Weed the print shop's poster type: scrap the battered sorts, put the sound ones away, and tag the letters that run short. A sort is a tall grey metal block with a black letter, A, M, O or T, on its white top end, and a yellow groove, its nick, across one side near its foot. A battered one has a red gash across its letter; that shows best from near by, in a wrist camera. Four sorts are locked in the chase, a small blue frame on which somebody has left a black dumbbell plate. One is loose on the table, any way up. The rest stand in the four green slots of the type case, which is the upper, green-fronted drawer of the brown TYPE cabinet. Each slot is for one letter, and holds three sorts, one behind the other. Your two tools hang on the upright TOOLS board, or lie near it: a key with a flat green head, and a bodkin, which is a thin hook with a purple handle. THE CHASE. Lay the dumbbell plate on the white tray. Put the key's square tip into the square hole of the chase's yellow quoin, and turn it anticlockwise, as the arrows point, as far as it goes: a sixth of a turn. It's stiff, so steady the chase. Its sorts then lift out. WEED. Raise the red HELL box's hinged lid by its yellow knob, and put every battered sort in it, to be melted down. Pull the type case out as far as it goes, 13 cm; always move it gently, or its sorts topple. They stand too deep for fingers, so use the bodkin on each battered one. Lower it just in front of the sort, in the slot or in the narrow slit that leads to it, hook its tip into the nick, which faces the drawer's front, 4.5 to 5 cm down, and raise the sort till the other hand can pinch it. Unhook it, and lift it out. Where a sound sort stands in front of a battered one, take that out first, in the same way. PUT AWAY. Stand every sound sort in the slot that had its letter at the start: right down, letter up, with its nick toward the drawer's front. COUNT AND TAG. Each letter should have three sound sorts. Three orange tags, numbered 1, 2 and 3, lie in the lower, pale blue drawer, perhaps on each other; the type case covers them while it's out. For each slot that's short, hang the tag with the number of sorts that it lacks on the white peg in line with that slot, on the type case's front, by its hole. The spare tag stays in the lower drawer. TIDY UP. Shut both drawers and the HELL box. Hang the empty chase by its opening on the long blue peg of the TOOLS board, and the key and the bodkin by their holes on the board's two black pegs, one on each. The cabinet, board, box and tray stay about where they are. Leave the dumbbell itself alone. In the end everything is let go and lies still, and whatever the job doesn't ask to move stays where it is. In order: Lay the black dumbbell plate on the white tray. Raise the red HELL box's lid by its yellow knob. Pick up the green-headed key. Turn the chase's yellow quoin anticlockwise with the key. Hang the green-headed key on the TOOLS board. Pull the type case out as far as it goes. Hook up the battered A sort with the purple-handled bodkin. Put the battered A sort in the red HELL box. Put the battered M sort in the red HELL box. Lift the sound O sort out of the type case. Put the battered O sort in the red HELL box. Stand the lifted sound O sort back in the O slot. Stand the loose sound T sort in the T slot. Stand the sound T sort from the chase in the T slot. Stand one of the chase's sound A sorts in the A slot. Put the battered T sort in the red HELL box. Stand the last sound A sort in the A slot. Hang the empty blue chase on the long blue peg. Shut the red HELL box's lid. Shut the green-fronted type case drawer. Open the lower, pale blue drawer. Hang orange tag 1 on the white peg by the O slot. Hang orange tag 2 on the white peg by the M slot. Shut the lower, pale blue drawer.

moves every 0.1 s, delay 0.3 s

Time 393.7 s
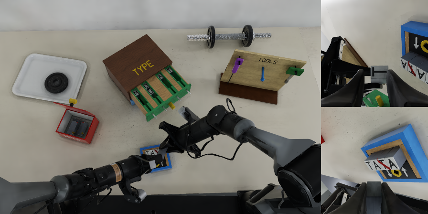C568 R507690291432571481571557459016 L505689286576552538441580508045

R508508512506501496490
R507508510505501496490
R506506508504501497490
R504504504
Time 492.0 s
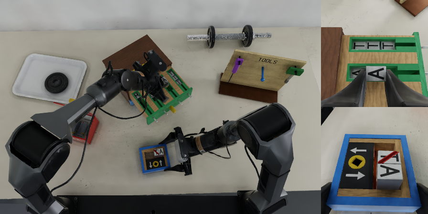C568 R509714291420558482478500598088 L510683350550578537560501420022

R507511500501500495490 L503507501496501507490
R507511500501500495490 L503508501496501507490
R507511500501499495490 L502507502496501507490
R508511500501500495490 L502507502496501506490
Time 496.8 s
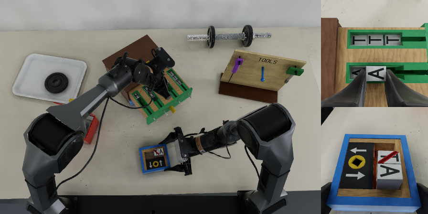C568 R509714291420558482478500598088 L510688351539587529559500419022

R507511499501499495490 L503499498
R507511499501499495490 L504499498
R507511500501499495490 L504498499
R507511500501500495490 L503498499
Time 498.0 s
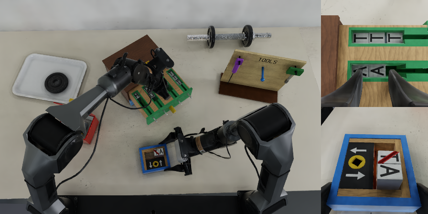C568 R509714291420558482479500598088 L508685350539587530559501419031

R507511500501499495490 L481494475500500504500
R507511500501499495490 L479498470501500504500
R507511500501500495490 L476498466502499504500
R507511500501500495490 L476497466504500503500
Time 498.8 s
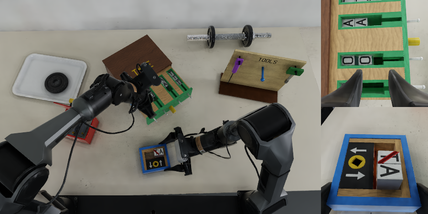C568 R509714291420558482479500598088 L495680331533588533557510418031

R508511500501499495490 L483503467510506498500
R508511500501500495490 L488507468511508497500
R507511500501500496490 L493509468513511496500
R507511499501499495490 L498510474514511496500
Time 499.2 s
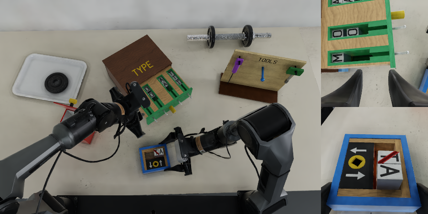C568 R509714291420558482479500598088 L488680317535585540551519416031

R507511499501499495490 L502509481515511497500
R507511499501499496490 L504507488512509496500
R507511500501500495490 L506506490508508495500
R507511499501499495490 L506504493504505495500
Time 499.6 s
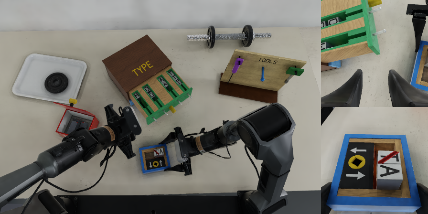C568 R509714291420558482479500598088 L486684308541578547541530414031

R507511499501499495490 L505502496502503496500
R507511500501500495490 L503501498501502497500
R507511500501500495490 L502501498
R508511500501500495490 L501502498500501498500
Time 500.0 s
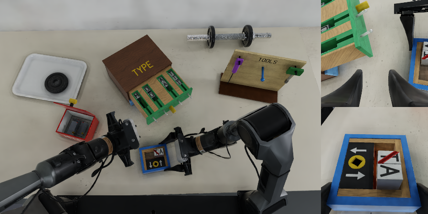C568 R509714291420558482479500598088 L488686306548573549535535413031

R508511500501500495490 L502503498501501499500
R508511500501500495490 L504507494502504498504
R507511500501499495490 L506511491502507497500
R507511500501499495490 L507517488499508495500
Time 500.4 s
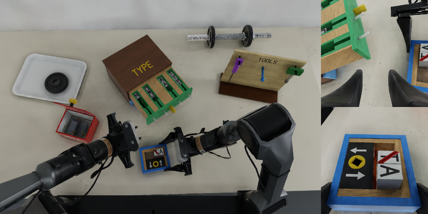C568 R509714291420558482479500598088 L488687305550571549534536413031

R507511500501500495490 L508520486495508493500
R507511500501500495490 L509521484490509491500
R507511500501499495490 L509520484488508490500
R508511500501500495490 L508517486488507491500
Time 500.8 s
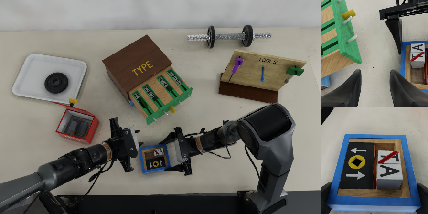C568 R509714291420558482479500598088 L491691301559568543527534410034

R508511500501500495490 L507514488488505492500
R507511500501499495490 L505512491488503493500
R507511499501499495490 L504511492489502495500
R507511500501500495490 L503510493490502496500
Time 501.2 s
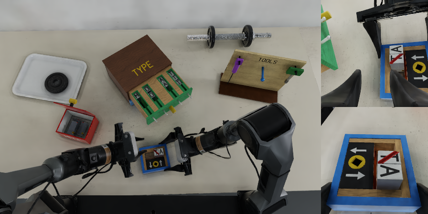C568 R509714291420558482479500598088 L494696296569565530521521405034

R507511500501500495490 L502509494491501497500
R508511500501499495490 L502508495491501497500
R508511500501500495490 L502508496491501496500
R507511500501500495490 L502507497491500496500
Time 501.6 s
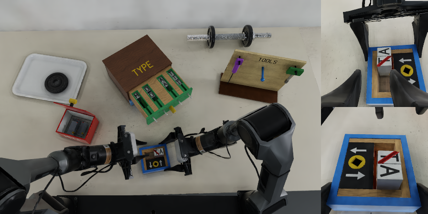C568 R509714291420558482479500598088 L495698293573564522518512403034

R507511499501499495490 L501505499494500497500
R507511500501499495490 L501503501496499499500
R508511500501500495490 L500502502
R507511500501500495490 L500501503
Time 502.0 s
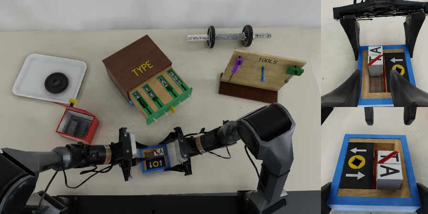C568 R509714291420558482479500598088 L496700291576563516517504402034

R507511500501499496490 L500501504
R507511500501499495490 L500501504
R507511500501500495490 L500502503
R507511500501500495490 L499502502
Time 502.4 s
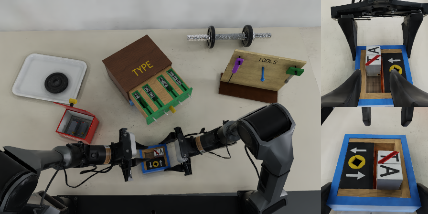C568 R509714291420558482479500598088 L496700291576563515517502401034

R507511500501499495490 L499501502
R507511500501499495490
R507511500501500495490
R507511500501500495490
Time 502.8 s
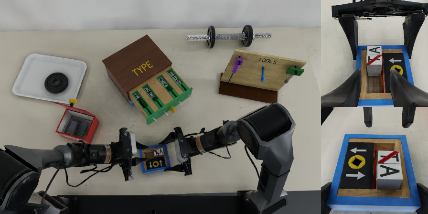C568 R509714291420558482479500598088 L496701292576563515518502402034

R508511500501500495490
R508511500501500495490 L505504499
R508511500501500495490 L511508498500501499500
R507511500501499495490 L509506499
R507511500501499495490 L511505501
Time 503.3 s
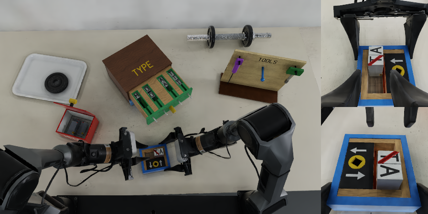C568 R509714291420558482479500598088 L496701292576563515518501402034

R507511500501500495490 L512504502
R507511500501500495490 L512504502
R507511500501499495490 L511503501
R508511500501500495490 L509501501
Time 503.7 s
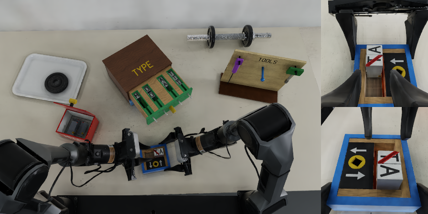C568 R509714291420558482479500598088 L499704292576564514518500402034

R507511500501500495490 L509501501
R507511500501499495490 L509502501
R507511500501499495490 L509502501
R508511500501500495490 L507500500
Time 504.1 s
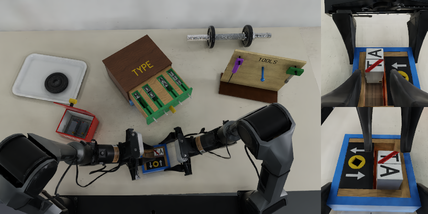C568 R509714291420558482479500598088 L501706292576564514518501402034

R507511500501500495490 L505499500
R507511500501499495490 L504498500
R507511500501499495490 L504498500
R507511500501500495490 L503497500
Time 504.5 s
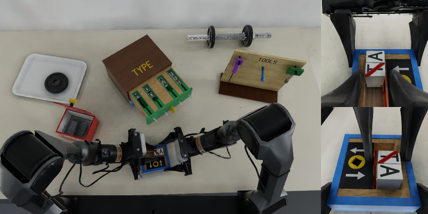C568 R509714291420558482479500598088 L503707293576564514518501402034

R507511500501500496490 L503497499
R508511500501500496490 L502498499
R507511500501499495490 L502498500
R507511499501499495490
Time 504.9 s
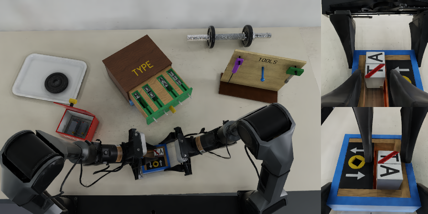C568 R509714291420558482479500598088 L503707293576563514518501402034

R507511499501499495490
R507511500501499495490
R507511500501500495490
R507511500501500495490
R507511500501499495490
R508511500501500495490 L499499501
R508511500501500495490 L499499502
R507511500501499495490 L499499502
R507511499501499495490
R507511500501500495490
R507511500501500495490
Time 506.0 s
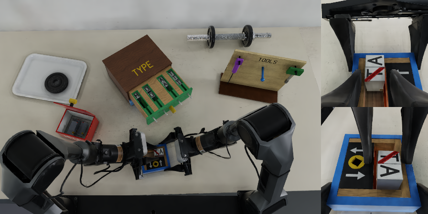C568 R509714291420558482479500598088 L504707293577562515517502402034

R508511500501499495490 L499500500500500500495
R508511500501500495490 L499500500500500500495
R507511500501500495490 L499500500500499500491
R507511499501499495490 L499500500500500500491
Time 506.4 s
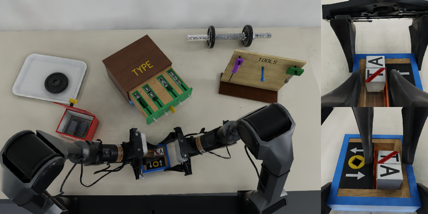C568 R509714291420558482479500598088 L504707293577562514517502402032

R507511499501499495490 L499500500500500500491
R507511500501500495490 L499500500500500500491
R507511500501500496490 L500500500500500500491
R508511500501500495490 L500500499500500500495
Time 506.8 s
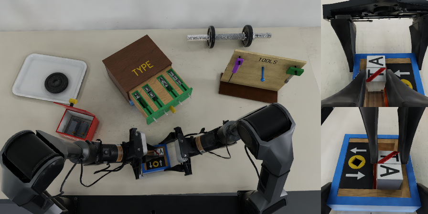C568 R509714291420558482479500598088 L504707293577562515517502402022

R508511500501499495490 L500500499500500500495
R507511499501499495490 L499500501500500500495
R507511499501499495490 L498500502500500500505
R507511500501499495490 L497500503
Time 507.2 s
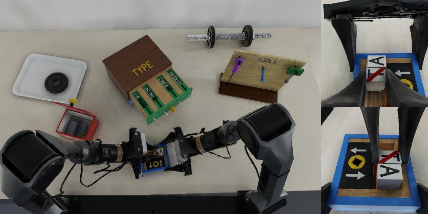C568 R509714291420558482479500598088 L504707293577562515518502402022

R507511500501500495490 L497500504499499500500
R507511500501500495490 L498499504
R507511500501499495490 L499500503
R508511500501500495490 L500499503
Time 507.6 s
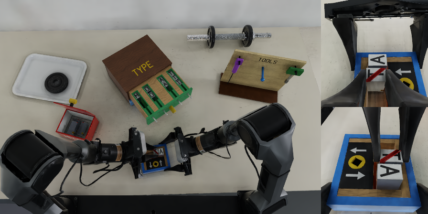C568 R509714291420558482479500598088 L503707293577562514517501401022

R508511500501500495490 L500497503
R507511500501499495490 L500496503
R507511500501499495490 L500496503
R507511500501500495490 L501495502
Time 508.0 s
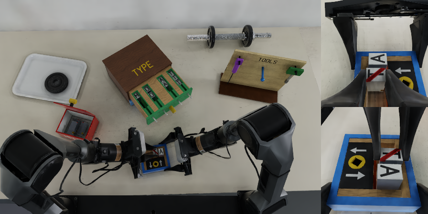C568 R509714291420558482479500598088 L503707293577562514517501402022

R507511500501500495490 L502493501500500500500
R507511500501499495490 L502492500
R508511500501499495490 L502492500
R507511500501500495490 L502494501
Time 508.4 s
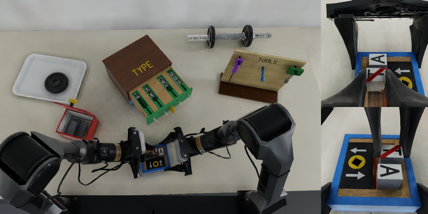C568 R509714291420558482479500598088 L502705293577563514518500402022

R507511500501500495490 L502497501
R507511499501499495490 L502498501
R508511500501500495490 L502499501
R508511500501500495490 L502499501
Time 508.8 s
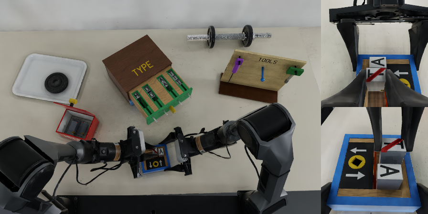C568 R509714291420558482479500598088 L502704294576563514518500402022

R507511500501499495490 L502499501
R507511500501499495490 L502499501
R507511500501500495490 L502499501
R507511500501500496490
R507511500501499495490
R507511499501499495490
R507511499501499495490
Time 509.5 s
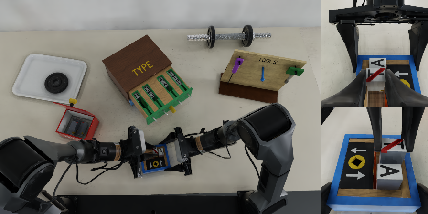C568 R509714291420558482479500598088 L503703294577563514518500402022

R507511500501500495490
R507511500501500495490 L500496500
R508511500501500495490 L500493500
R508511500501500495490 L500490500
R508511500501500495490 L500490500
R507511500501499495490 L498485500
R507511499501499495490 L497481500
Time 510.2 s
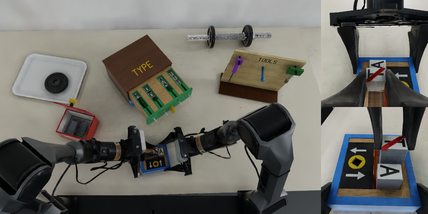C568 R509714291420558482479500598088 L503701294577563514518501402022

R507511499501499495490 L496482498
R507511500501499495490 L495485498
R508511500501500495490 L496492498
R508511500501500495490 L496498499
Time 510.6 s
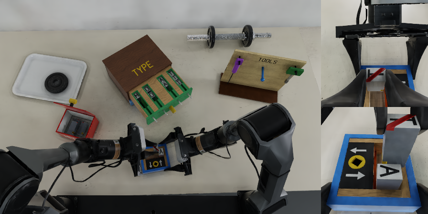C568 R509714291420558482479500598088 L503695294577562515517501402022

R507511499501499495490 L497502499
R507511499501499495490 L497502499
R507511499501499495490 L498502499
R508511500501500495490 L498502499
